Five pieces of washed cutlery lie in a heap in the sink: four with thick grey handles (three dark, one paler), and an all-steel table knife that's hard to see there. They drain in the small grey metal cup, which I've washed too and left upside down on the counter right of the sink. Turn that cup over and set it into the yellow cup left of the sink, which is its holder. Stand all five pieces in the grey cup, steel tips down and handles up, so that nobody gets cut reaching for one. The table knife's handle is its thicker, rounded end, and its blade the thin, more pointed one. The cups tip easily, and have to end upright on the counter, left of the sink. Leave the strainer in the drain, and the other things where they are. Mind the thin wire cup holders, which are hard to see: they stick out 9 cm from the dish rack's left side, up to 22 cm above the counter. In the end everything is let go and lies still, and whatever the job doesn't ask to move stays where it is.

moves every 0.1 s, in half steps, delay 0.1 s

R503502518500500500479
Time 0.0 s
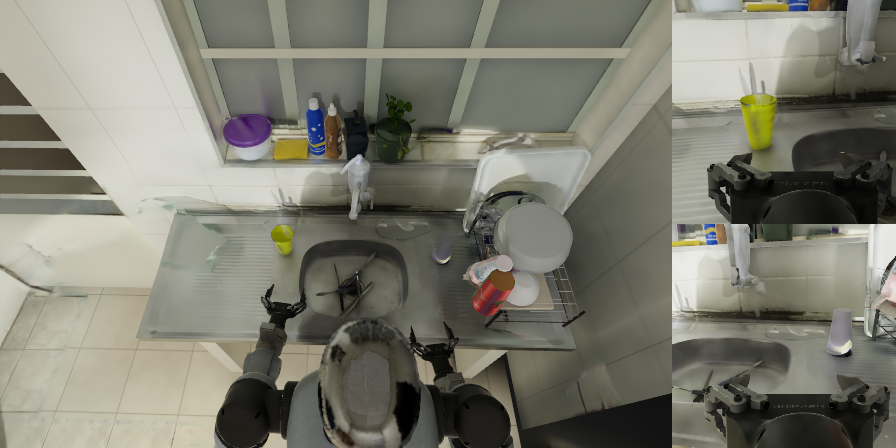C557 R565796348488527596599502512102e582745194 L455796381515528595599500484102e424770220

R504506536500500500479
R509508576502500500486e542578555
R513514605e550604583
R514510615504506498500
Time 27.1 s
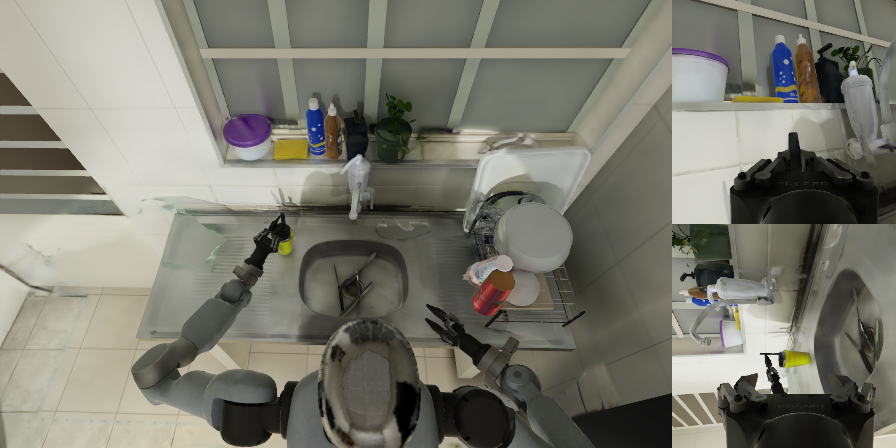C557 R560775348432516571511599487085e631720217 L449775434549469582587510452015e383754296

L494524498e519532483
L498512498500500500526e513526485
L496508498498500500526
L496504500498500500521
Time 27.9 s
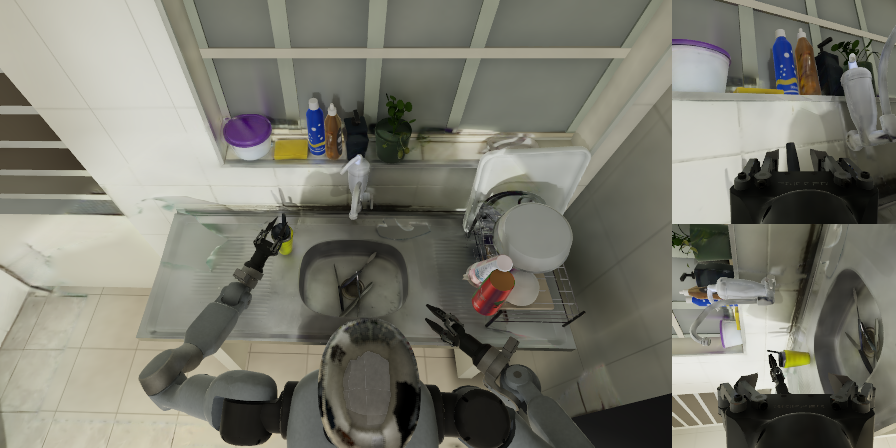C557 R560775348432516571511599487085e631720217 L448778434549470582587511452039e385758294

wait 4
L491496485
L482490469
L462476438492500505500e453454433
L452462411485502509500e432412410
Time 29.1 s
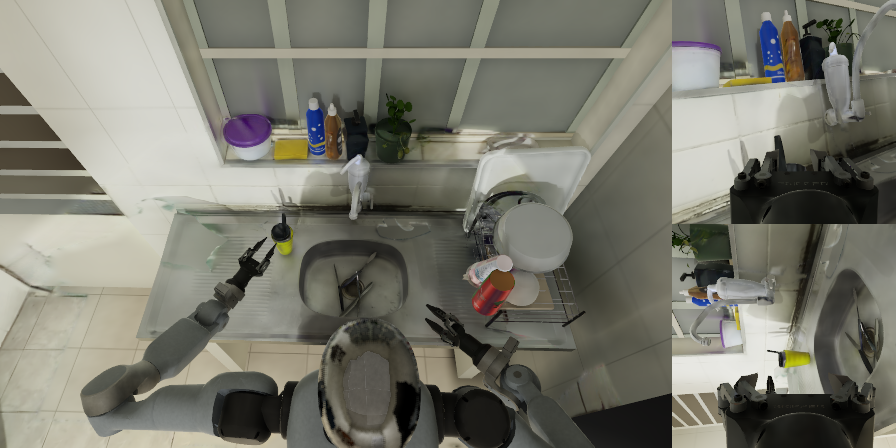C557 R560775348432516571511599487085e631720217 L445780409556503583582514445037e369731279

L622568464462512525493e506526504
L612560472464510525500
L611564476464512525500
L607570479464512525500
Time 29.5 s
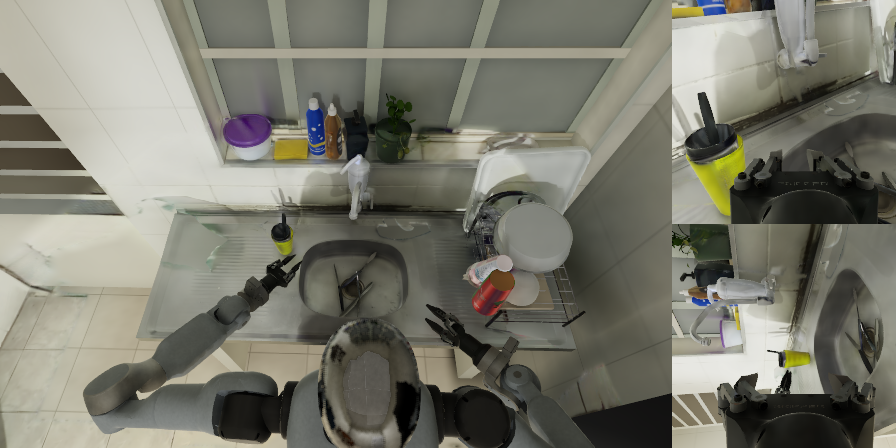C557 R560775348432516571511599487085e631720217 L468798403557539572575512435030e372737283

L599580485464510527500
L594584492464510527500
L584594498464510527500
L574602503462510527500
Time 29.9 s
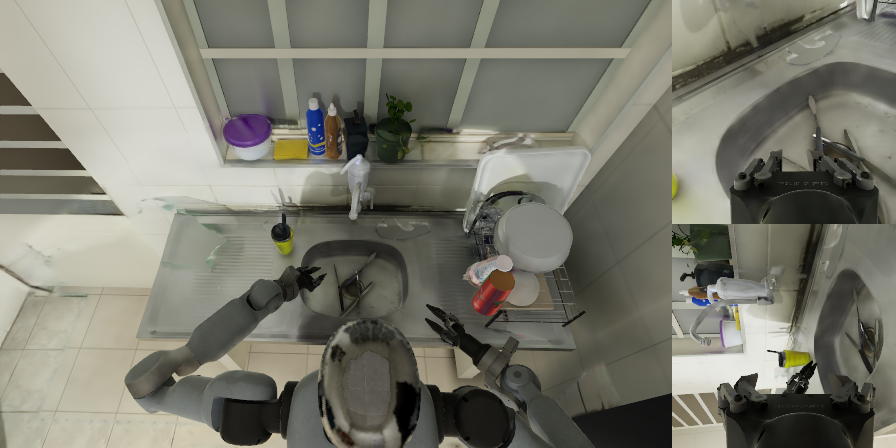C557 R560775348432516571511599487085e631720217 L488817400551568553567507426030e383750300

L563596506466508524500
L539596513470508530500e557394685
L523576510478506524500e557422632
L501544516489502517500
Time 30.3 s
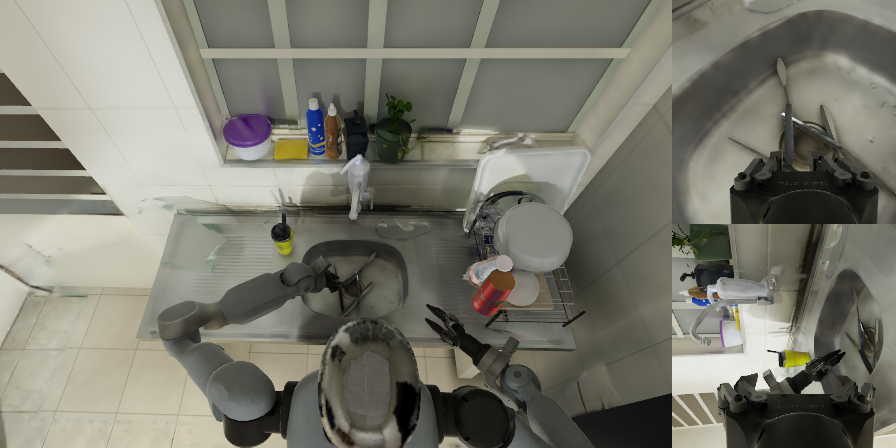C557 R560775348432516571511599487085e631720217 L501834400542584533562499422030e394744326

L495522508495500508500
L500506502
L496502502
hold
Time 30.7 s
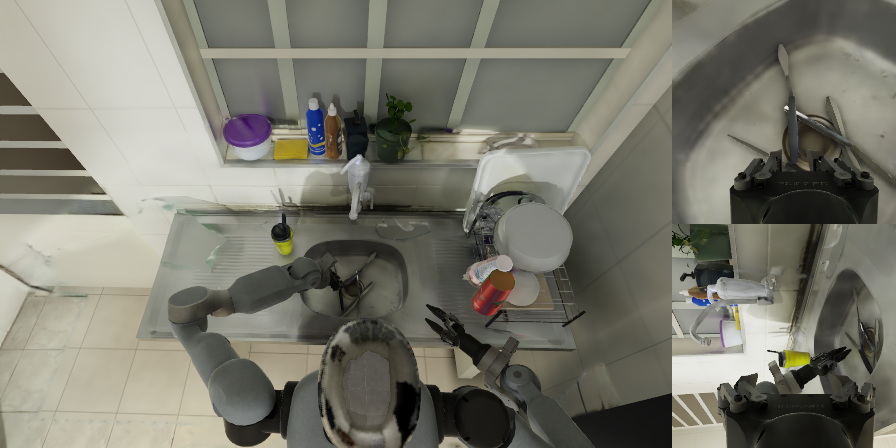C557 R560775348432516571511599487085e631720217 L500837401539586531562500422030e398740333

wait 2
L509512507
L517524513500498500500
L521540517
L519550519e536496532
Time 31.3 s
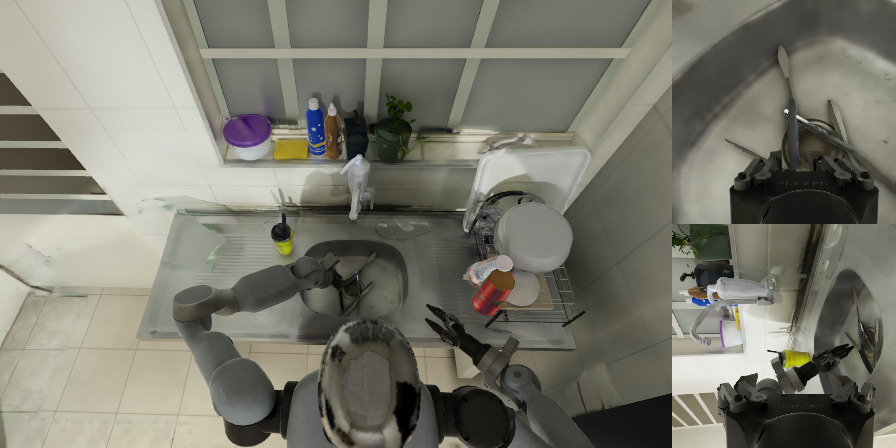C557 R560775348432516571511599487085e631720217 L503841403540586532563500422030e402741335

L513544515e532484534
L505530518
L501520512
L502514506
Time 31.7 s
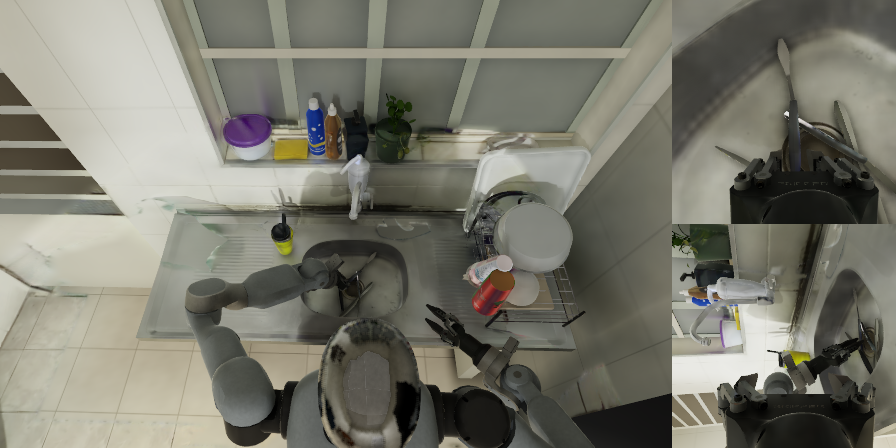C557 R560775348432516571511599487085e631720217 L506847406539586532563500422030e407740340

L500508500500498500470e507482514
L500506496500498500470e505480514
L500500502500500500481
L502498502500500500487
